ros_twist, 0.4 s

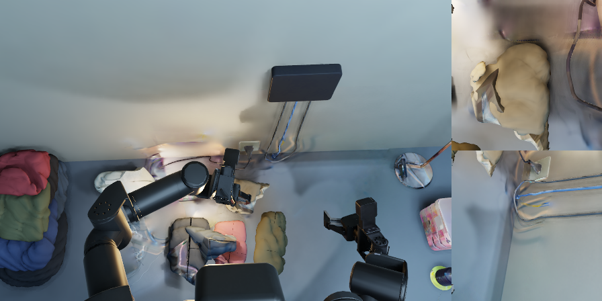R 350 -333 223, 77 21 -60, 26 -96 1, 107. L 406 5 106, 5 -8 -100, -19 -98 7, 107. Camera 42 19 1328, 41 0 -91, 0 -100 0

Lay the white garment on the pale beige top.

right_twist: {linear: {x: 0.000, y: 0.000, z: 0.000}, angular: {x: 0.00, y: 0.00, z: 0.00}}
right_gripper: {position: 0.107}
left_twist: {linear: {x: -0.005, y: -0.041, z: -0.004}, angular: {x: 0.00, y: 0.03, z: 0.14}}
left_gripper: {position: 0.107}
